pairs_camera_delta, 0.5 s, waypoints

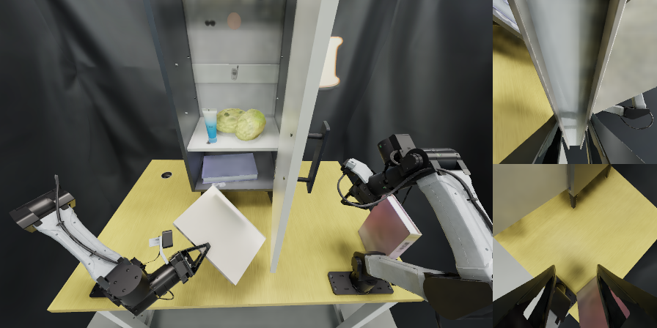R 331 102 600, -35 44 83, 69 -48 54, 60. L -119 235 523, 72 -42 56, 41 -40 -82, 31. Camera 723, 0 -79 -61

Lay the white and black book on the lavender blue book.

R: position x=+40 y=-7 z=+1 rotation rx=+3.5 ry=+8.3 rz=+7.8 grip=+1 | L: position x=+0 y=-2 z=+43 rotation rx=-2.8 ry=-5.3 rz=-3.5 grip=-31
